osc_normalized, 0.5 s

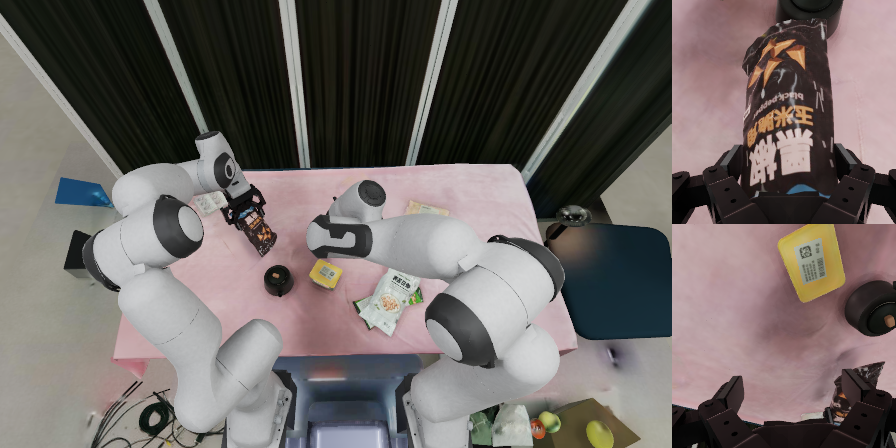R 439 77 193, 23 36 -90, -70 71 11, 85. L 520 332 99, -28 -23 -93, -63 77 0, 77. Camera -148 16 1190, 52 2 -85, 3 -100 -1

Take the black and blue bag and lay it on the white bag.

[0.000, 0.000, 0.000, 0.000, 0.000, 0.000, -1.00, 0.061, -0.440, 0.043, -0.006, -0.002, 0.042, -0.81]
